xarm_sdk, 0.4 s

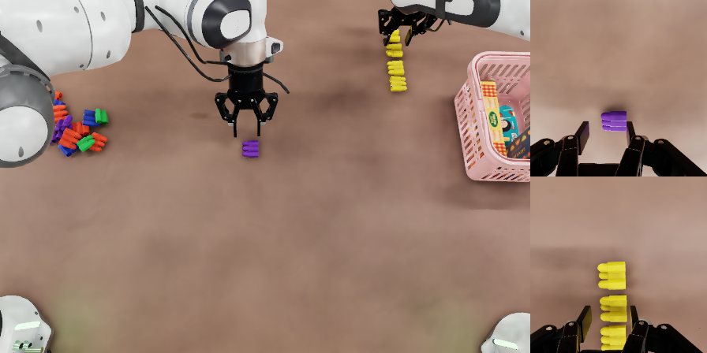R 739 -320 47, 0 0 -100, 3 -100 0, 51. L 460 56 44, -49 -2 -87, 3 -100 0, 51. Camera -2 0 892, 38 1 -93, 3 -100 0
right.set_servo_cartesian([739.0, -320.3, 46.7, 179.8, 0.1, 1.7])
right.set_gripper_position(478)
left.set_servo_cartesian([460.0, 56.4, 44.3, 179.9, 29.4, 1.7])
left.set_gripper_position(478)

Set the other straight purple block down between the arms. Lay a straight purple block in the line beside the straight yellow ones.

right.set_servo_cartesian([692.2, -269.4, 73.8, 180.1, 0.6, 2.2])
right.set_gripper_position(579)
left.set_servo_cartesian([470.0, 123.1, 68.1, 178.6, 26.9, -4.7])
left.set_gripper_position(482)
